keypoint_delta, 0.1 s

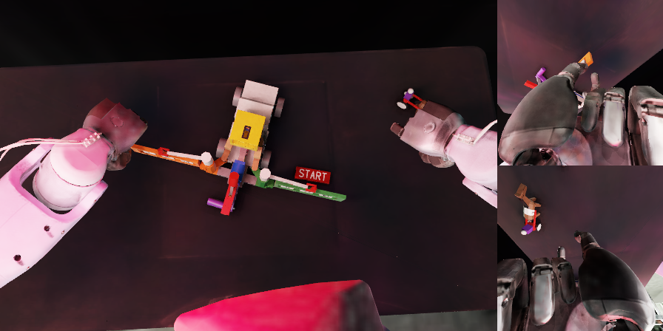R 333 830 222, 26 94 20, 56 1 -83, 37, tips -54 -66 200, -50 -112 201, -28 -75 101, -8 -76 93, 11 -84 84. L -230 811 214, -20 98 7, 23 -2 97, 16, tips -45 82 193, -44 106 191, -28 79 97, -7 80 91, 12 87 82. Camera 946, 0 98 20, 100 0 0

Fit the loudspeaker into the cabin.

R513505500504501494497500500i500500500 L500500500501500505499500496t500501500i500500500m500500500r500500500
